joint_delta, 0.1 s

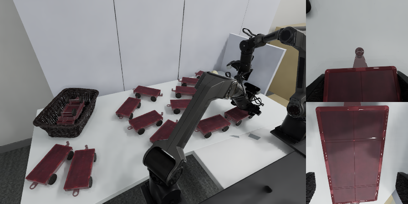R joints -12 116 -83 -10 64 -29, 364 -421 78, -9 -13 -99, 36 -93 9, 93. L joints -69 143 -105 -36 16 49, 193 -285 37, 8 -70 -71, -99 -11 -1, 75. Camera -229 435 569, 74 -33 -58, -41 -91 0

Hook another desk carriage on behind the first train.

R495521530497454509501 L500500500500500500487
